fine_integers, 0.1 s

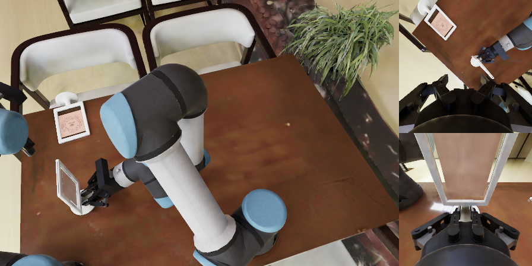R 254 203 32, 0 86 -51, 100 0 -1, 23. L 321 285 303, -2 0 -100, -68 -74 2, 85. Camera -188 -54 976, 51 -16 -84, -29 -96 0
25385,20270,3241,-15905,-15837,-9042,2302,32101,28505,30323,29161,-11335,-323,8498

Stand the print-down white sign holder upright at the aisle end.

25417,20286,3263,-15912,-15853,-9068,448,32100,28506,30321,29160,-11336,-323,8500
